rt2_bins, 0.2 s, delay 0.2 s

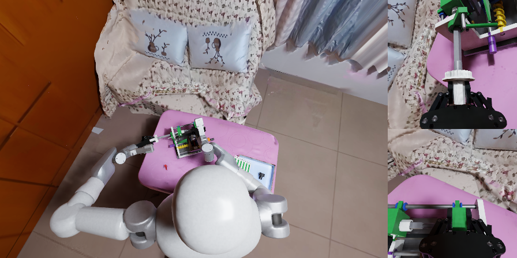R 514 1 158, 85 18 -50, 20 -98 -1, 22. L 449 276 137, 54 -62 -57, -80 -16 -58, 19. Camera 46 33 1262, 37 -1 -93, -7 -100 -2

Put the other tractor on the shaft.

0 128 128 128 128 128 128 255 129 126 128 128 128 128 255
